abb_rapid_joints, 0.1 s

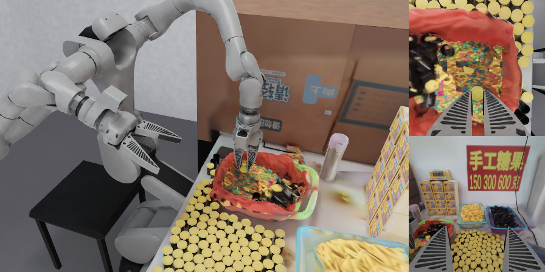R joints -130 -28 99 -168 135 -63 -39, 350 -332 378, 92 1 -38, 0 -100 -1, 119. L joints -40 -3 143 -87 -90 37 -37, 481 18 99, -1 0 -100, -100 1 1, 24. Camera 670 -939 896, -28 78 -56, 94 34 0
T_ROB_R: MoveAbsJ [-130.1,-28.5,99.2,-168.1,134.8,-62.9,-39.2], vmax, fine, tool0;
T_ROB_R: g_MoveTo 118.7;
T_ROB_L: MoveAbsJ [-39.8,-2.8,143.3,-86.7,-90.4,36.6,-37.0], vmax, fine, tool0;
T_ROB_L: g_MoveTo 23.7;

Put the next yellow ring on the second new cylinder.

T_ROB_L: MoveAbsJ [-45.5,0.6,142.5,-94.5,-92.6,37.5,-34.6], vmax, fine, tool0;
T_ROB_L: g_MoveTo 19.4;
